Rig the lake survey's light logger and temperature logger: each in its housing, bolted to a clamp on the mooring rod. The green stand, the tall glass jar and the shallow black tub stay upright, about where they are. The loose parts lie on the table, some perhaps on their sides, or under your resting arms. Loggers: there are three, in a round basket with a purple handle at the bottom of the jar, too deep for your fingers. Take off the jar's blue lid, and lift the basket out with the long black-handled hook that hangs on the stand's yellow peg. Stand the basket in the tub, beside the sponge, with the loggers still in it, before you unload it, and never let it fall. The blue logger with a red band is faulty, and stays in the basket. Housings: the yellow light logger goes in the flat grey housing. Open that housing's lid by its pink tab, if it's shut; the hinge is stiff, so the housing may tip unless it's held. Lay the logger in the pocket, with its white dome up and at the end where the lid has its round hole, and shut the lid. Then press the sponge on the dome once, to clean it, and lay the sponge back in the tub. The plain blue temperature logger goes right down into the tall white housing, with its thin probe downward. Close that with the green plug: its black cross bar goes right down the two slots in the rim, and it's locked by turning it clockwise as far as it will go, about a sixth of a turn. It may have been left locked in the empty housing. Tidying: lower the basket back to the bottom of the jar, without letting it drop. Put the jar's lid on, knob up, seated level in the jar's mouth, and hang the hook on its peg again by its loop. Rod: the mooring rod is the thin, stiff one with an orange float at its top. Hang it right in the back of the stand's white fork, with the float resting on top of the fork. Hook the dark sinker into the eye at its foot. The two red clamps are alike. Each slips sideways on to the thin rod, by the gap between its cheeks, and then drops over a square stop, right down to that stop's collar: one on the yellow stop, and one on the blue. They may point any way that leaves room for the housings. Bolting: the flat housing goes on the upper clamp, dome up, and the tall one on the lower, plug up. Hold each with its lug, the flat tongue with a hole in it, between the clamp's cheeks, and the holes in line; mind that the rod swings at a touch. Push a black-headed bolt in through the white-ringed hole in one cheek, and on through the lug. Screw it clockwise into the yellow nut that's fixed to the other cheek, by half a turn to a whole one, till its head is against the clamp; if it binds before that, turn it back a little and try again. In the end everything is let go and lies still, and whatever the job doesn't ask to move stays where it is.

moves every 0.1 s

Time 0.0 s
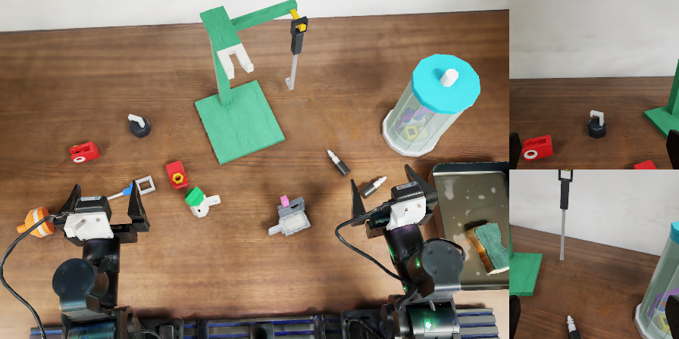C569 R555677312480508598597486521095 L437673308493508599600503507095

R509494508496504500472
R519488517493508501472
R527478522491511501486
R529466523493512502500
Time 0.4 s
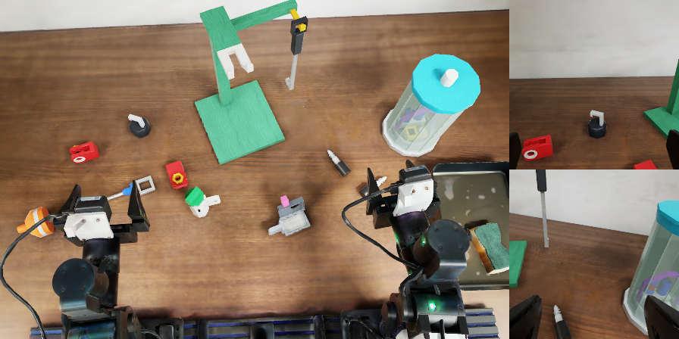C569 R561677317489521597598488514067 L437673308493508599600503507095

R527463522495511502500
R533458527492512503500
R541456531489514505500
R540457533491512505500
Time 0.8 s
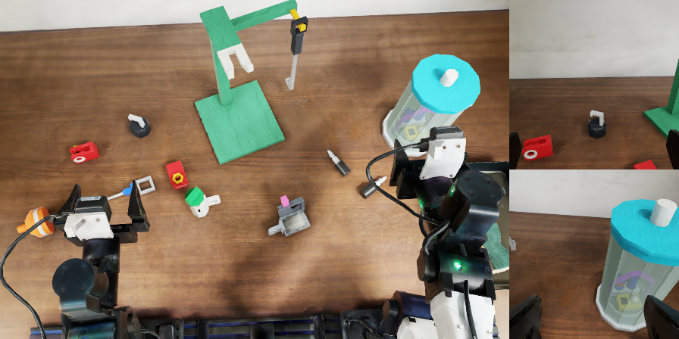C569 R573669326501537593600493501067 L437673308493508599600503507095

R534461531494510505500
R530469529494508505500
R520472521497505503500
R519475523499504503500
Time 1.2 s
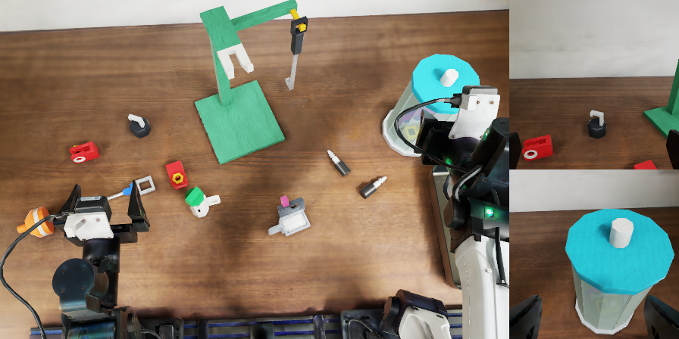C569 R582663334507548588600497493067 L437673308493508599600503507095

R518479523498504503500
R519481524498504503500
R516482521499503503500
R511483515501503502500
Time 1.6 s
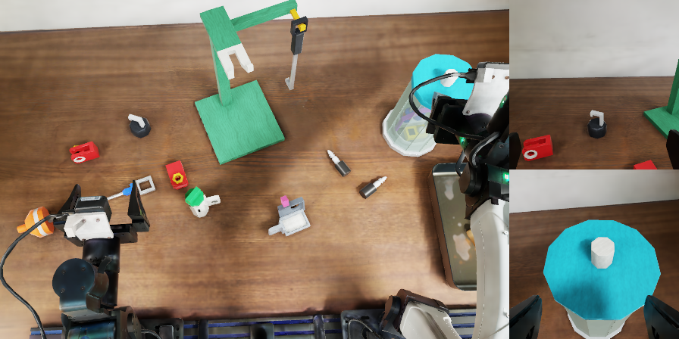C569 R588662341509553584599500490067 L437673308493508599600503507095

R506487513
R504491512
R503493512
R503492512503501500500
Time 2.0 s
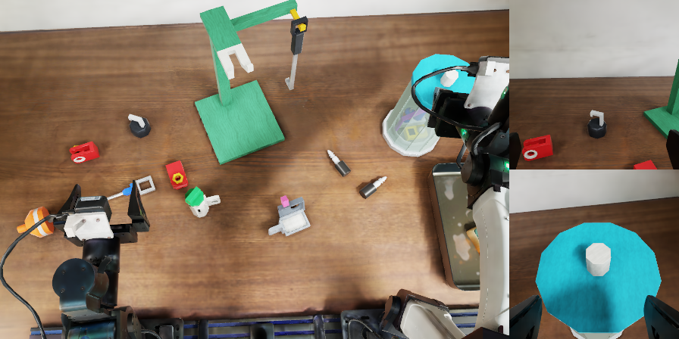C569 R589663344509554583599501489067 L437673308493508599600503507095

R502491511504500500500
R501491512504500500500
R501491512504500500500
R500491510503500500500
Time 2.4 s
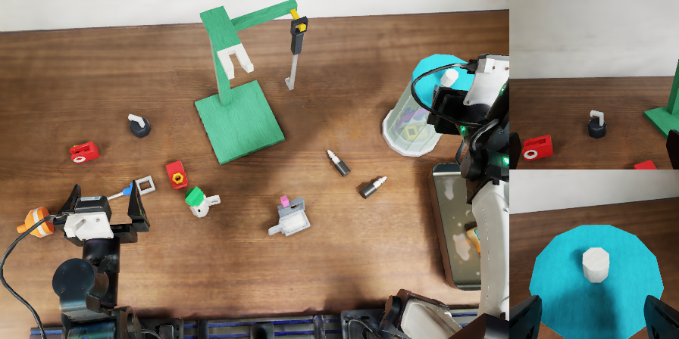C569 R590665346509554583599501489067 L437673308493508599600503507095

R500490507503500500500
R499487506504500499500
R499486506504500499500
R499486506504500499500
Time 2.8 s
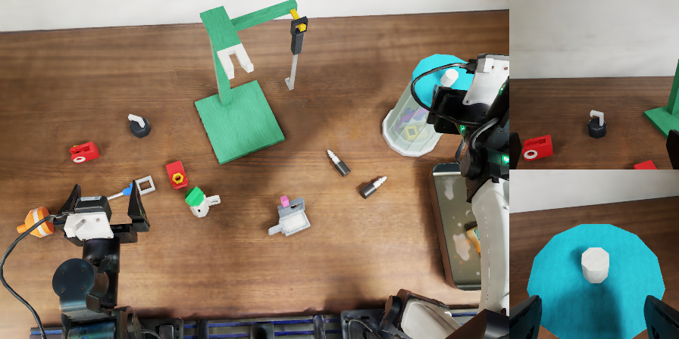C569 R590665346509554583599501489067 L437673308493508599600503507095

R499487506504500500500
R499488505503500500500
R499492503
R499496501
